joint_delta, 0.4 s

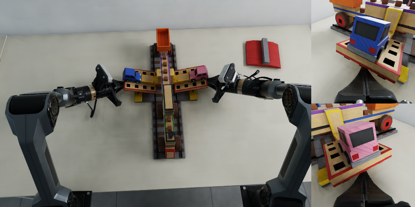R joints -8 131 -65 -86 -56 35, 449 -178 30, 44 78 -44, 87 -50 -2, 0. L joints 3 131 -61 77 -55 -32, 445 148 32, 46 -77 -44, -85 -52 2, 0. Camera -25 34 827, 43 -1 -90, -3 -100 0

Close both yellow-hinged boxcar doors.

R511427507473498566500 L493440504520489447500
